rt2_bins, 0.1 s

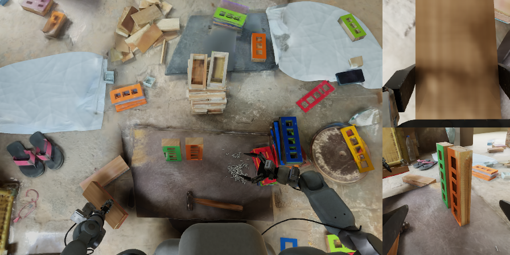R 406 -159 236, 32 92 -20, 94 -33 -1, 100. L 242 456 87, 43 4 -90, 73 -59 33, 81. Camera 72 49 1513, 37 1 -93, -1 -100 -1

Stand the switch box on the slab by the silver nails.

0 126 143 127 132 125 128 0 135 110 136 112 124 126 153
